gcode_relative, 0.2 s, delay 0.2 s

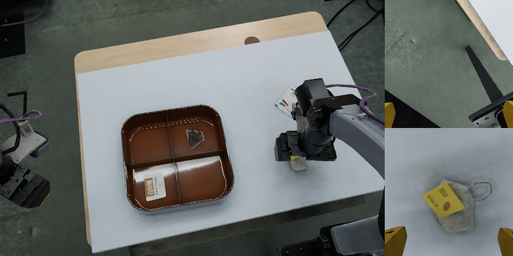R 235 -319 40, 0 0 -100, -20 -98 0, 77. L 260 312 170, 0 0 -100, -65 -76 0, 92. Camera -3 8 852, 41 -9 -91, -21 -98 0

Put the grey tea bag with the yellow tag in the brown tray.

T1 G91 G1 X-1.1 Y-0.1 Z-8.8 A0.0 B0.1 C0.0 S77.9
T2 G91 G1 X0.0 Y0.0 Z0.0 A0.0 B0.0 C0.0 S93.0
